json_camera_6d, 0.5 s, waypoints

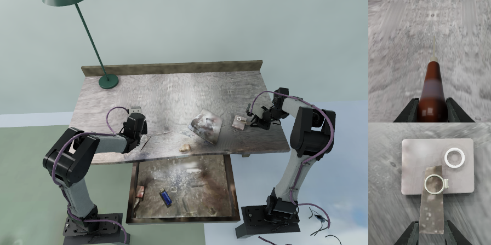R 345 4 1011, -42 30 85, 40 -78 48, 20. L -232 -8 987, -13 -40 91, 99 -5 12, 21. Camera 884, 0 -57 -82
{"right": {"position": [0.345, 0.004, 1.011], "rotation": [-0.815, -0.540, -0.209, 0.398, -0.784, 0.476], "gripper": 0.020}, "left": {"position": [-0.232, -0.008, 0.987], "rotation": [0.003, -0.915, -0.404, 0.991, -0.051, 0.124], "gripper": 0.021}}

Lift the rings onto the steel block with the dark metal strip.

{"right": {"position": [0.345, 0.008, 1.013], "rotation": [-0.820, -0.539, -0.195, 0.397, -0.779, 0.486], "gripper": 0.000}, "left": {"position": [-0.301, -0.005, 0.991], "rotation": [-0.171, -0.854, -0.492, 0.913, -0.325, 0.247], "gripper": 0.000}}
